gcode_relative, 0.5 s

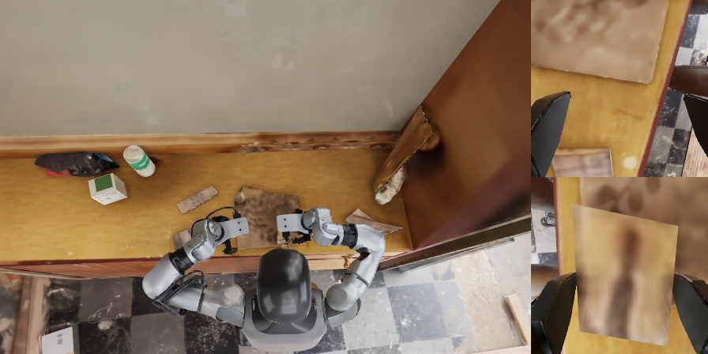R 227 -38 886, -2 35 -94, 100 5 0, 64. L 202 153 896, 8 -35 -93, -97 -24 1, 81. Camera 21 58 1888, 36 -1 -93, 1 -100 1

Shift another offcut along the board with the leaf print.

T1 G91 G1 X-6.5 Y46.8 Z-1.2 A-0.2 B-0.1 C3.0 S53.3
T2 G91 G1 X0.9 Y53.0 Z-1.2 A7.5 B2.0 C3.4 S81.6
